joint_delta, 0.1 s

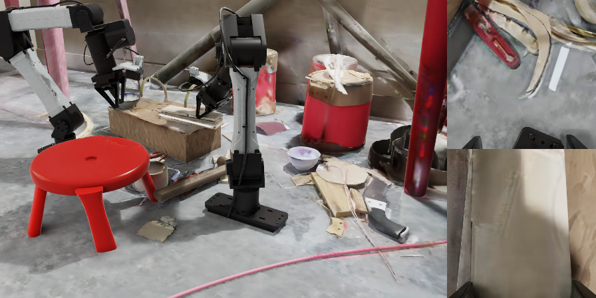R joints 37 103 79 -46 -28 -50, 279 -5 128, -3 56 -83, 100 4 -1, 50. L joints -69 58 63 -81 -1 -4, 67 146 196, 11 -22 -97, -91 -42 0, 44. Camera -866 -771 603, 78 48 -40, 52 -85 0

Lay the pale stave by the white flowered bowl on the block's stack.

R502489496503489506460 L500500500500500500501
